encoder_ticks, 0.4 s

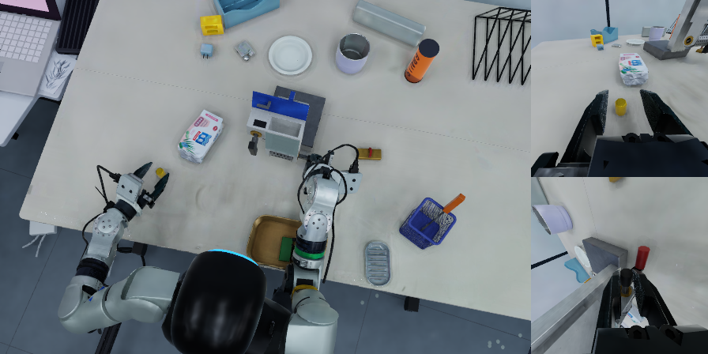R joints -37 7 -3 -8 91 -6 -86, 367 -71 75, 62 18 -76, -78 1 -63, 16. L joints 24 49 6 -4 -45 -14 -21, 255 267 53, 93 -26 -24, -27 -96 0, 43. Camera -1 -63 1130, 27 8 -96, 26 -96 0
1628,2125,2017,1957,3089,1979,1074,16,2327,2604,2117,2007,1535,1889,1808,43

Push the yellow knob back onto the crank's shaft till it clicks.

1628,2125,2017,1957,3089,1979,1075,10,2339,2611,2124,2015,1526,1893,1798,44
